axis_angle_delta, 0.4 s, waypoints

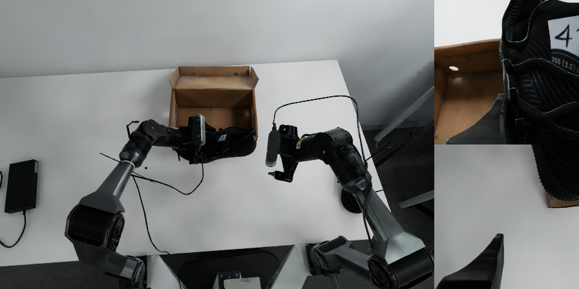R 263 -152 258, 28 32 -90, 95 -23 22, 100. L 338 28 211, 13 -77 -63, -97 3 -24, 79. Camera -28 33 963, 43 -3 -90, -7 -100 0

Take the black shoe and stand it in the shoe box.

right position: -0.2 -0.8 -0.1; rotation: -0.31 -0.05 -0.95 0.8; gripper: 10.0
left position: 17.5 -0.8 0.6; rotation: 0.20 -0.07 0.98 10.8; gripper: 3.8
